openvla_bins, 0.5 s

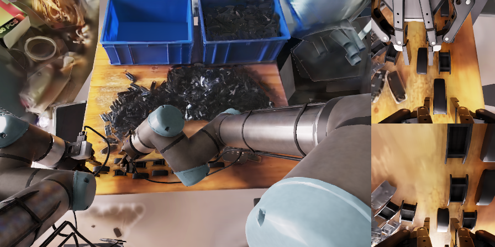R -205 113 765, -54 40 74, 2 89 -46, 34. L -283 145 747, 29 43 86, 3 89 -46, 33. Camera 753, 2 -46 -89

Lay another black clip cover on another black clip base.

128 128 128 128 128 128 98 132 128 128 128 130 127 98
